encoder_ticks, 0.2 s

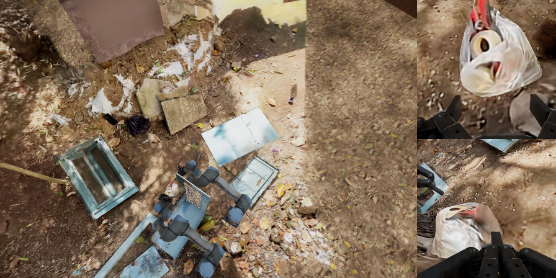R joints -99 -174 -66 -9 147 -31, 768 -278 79, 32 80 -51, 64 -58 -50, 0. L joints -94 -159 -79 -20 60 66, 728 -68 88, 14 -51 -85, -96 -27 0, 87. Camera 129 15 2518, 22 -35 -91, -85 -53 0
922,71,1293,1947,3721,1701,0,976,241,1148,1820,2734,2799,87

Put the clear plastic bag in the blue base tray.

924,64,1305,1948,3708,1838,0,968,227,1166,1809,2756,2795,88
